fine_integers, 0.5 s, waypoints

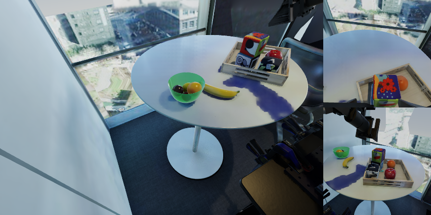R 524 -103 248, 89 13 -44, 17 -98 5, 74. Camera 143 546 447, 66 -24 -71, -42 -90 -8
52426,-10256,24785,-26130,-2585,-16309,7400

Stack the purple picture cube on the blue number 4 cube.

done
